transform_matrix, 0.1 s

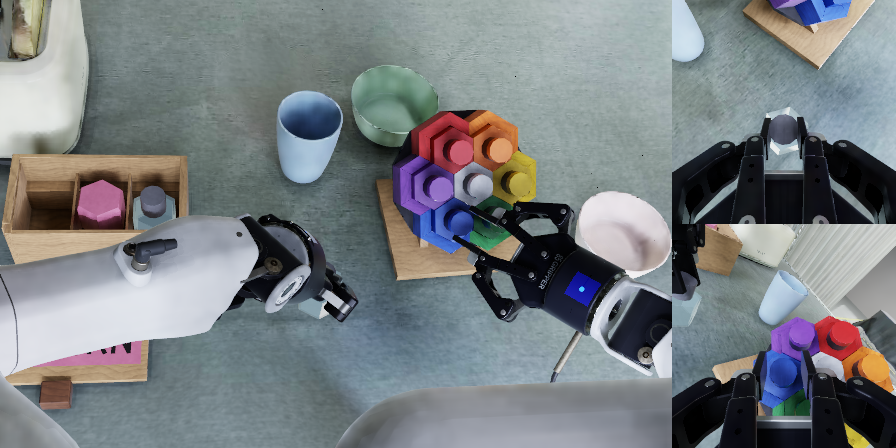R 430 -119 111, 74 60 -30, 64 -51 57, 33. L 406 44 64, 37 -41 -84, -75 -66 0, 28. Camera -24 178 845, 53 -17 -83, -11 -99 13
right matrix: -0.189 0.644 0.741 0.430 0.616 -0.510 0.601 -0.119 0.764 0.570 -0.300 0.111; gripper: 0.033
left matrix: 0.554 -0.748 0.366 0.406 -0.627 -0.664 -0.407 0.044 0.548 -0.004 -0.837 0.064; gripper: 0.028

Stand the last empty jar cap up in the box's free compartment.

right matrix: -0.188 0.647 0.739 0.429 0.616 -0.509 0.602 -0.121 0.765 0.568 -0.303 0.110; gripper: 0.032
left matrix: 0.554 -0.747 0.368 0.406 -0.626 -0.665 -0.408 0.044 0.549 -0.004 -0.836 0.065; gripper: 0.000
